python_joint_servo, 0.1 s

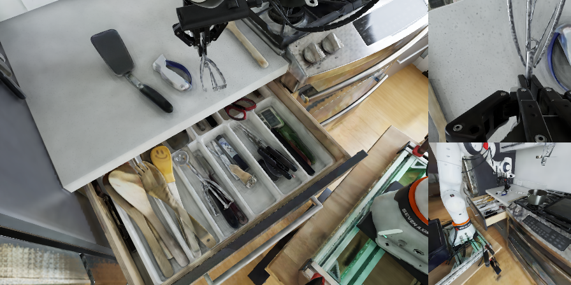R joints -3 18 13 -104 -4 121 37, 619 103 70, -3 1 -100, 43 90 0, 9. Camera 209 442 591, 33 -31 -89, -68 -73 0
arm.servo_j([-0.050, 0.314, 0.230, -1.819, -0.069, 2.118, 0.638])
arm.gripper.move(0.009)

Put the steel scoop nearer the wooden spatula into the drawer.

arm.servo_j([-0.043, 0.078, 0.284, -2.147, -0.030, 2.234, 0.587])
arm.gripper.move(0.000)
